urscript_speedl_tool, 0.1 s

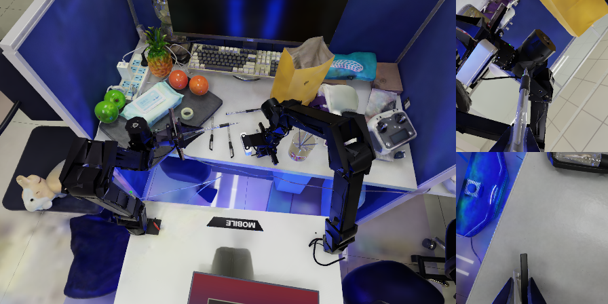R 126 872 461, -32 94 -11, -26 2 97, 10. L -79 716 460, 97 0 25, -16 -76 63, 8. Camera 894, 1 88 47, 100 -1 0

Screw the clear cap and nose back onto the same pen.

speedl(in_tool([0.062, 0.002, -0.174, -0.61, 0.03, -0.19]), a=5) # right
rq_move(255) # right
speedl(in_tool([0.000, 0.000, 0.000, 0.00, 0.00, 0.00]), a=5) # left
rq_move(255) # left
